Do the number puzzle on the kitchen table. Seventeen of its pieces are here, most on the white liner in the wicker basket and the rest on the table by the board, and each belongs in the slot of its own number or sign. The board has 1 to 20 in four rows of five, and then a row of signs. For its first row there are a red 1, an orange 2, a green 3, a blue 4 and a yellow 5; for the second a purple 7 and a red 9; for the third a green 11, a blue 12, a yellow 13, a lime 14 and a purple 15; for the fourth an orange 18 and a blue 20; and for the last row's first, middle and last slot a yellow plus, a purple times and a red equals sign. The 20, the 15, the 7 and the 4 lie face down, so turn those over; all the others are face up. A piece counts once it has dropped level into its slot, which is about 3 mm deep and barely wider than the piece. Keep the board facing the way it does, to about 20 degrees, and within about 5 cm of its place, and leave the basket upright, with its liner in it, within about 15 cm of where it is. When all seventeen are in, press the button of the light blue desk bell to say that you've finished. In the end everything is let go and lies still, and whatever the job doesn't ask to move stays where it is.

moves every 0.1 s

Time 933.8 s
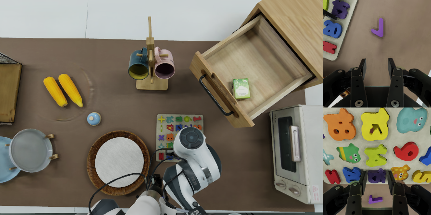C581 R522710219499597475600500498042e577582150 L504702191525597509534500406042e409580122

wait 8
R500496499
R500493499
R500491499501500500500
R500488499502500500500
R500488498505500500500
R501488496508500500500
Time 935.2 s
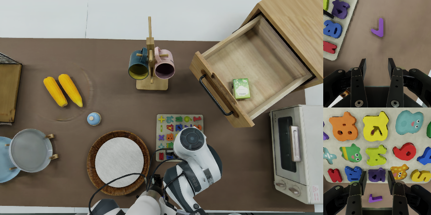C581 R522709220499597477600501499042e577582148 L504702191525597509534500406042e409580122

R500492493511501500500
R500494490513501499500
R500497488513501499460
R500498488513501500460
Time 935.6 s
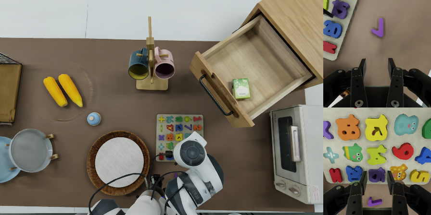C581 R522708220500599489600500500032e579580143 L504702191525597509534500406042e409580122

R500499489511502500461
R501500491509502500477
R501501492507502500493
R500502493505502500500
